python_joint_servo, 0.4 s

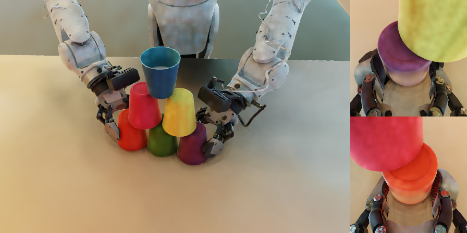R joints -84 -58 61 -92 -67 -11 14, 435 -118 31, 69 55 -48, 63 -78 0, 70. L joints 70 -74 -57 -73 76 -24 -11, 475 39 31, 56 -68 -48, -77 -64 -1, 69. Camera 959 -10 595, -71 0 -70, 0 100 1
right.servo_j([-1.473, -1.012, 1.070, -1.605, -1.178, -0.200, 0.240])
right.gripper.move(0.070)
left.servo_j([1.222, -1.283, -0.989, -1.276, 1.334, -0.422, -0.185])
left.gripper.move(0.069)

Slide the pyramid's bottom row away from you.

right.servo_j([-1.388, -1.034, 1.055, -1.532, -1.162, -0.269, 0.246])
right.gripper.move(0.056)
left.servo_j([1.200, -1.314, -0.994, -1.241, 1.334, -0.399, -0.176])
left.gripper.move(0.054)
